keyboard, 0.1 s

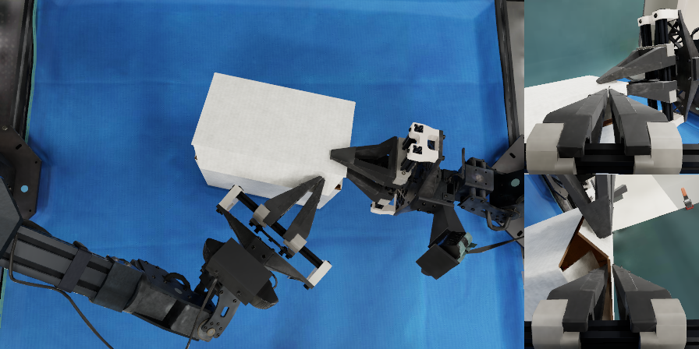R 115 570 139, -97 1 23, 7 -95 32, 3. L 78 560 102, 66 -10 75, 75 -2 -66, 0. Camera 789, 2 98 20, 100 -2 0

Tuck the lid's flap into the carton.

R> s1 x3 L> d1 f1 w2
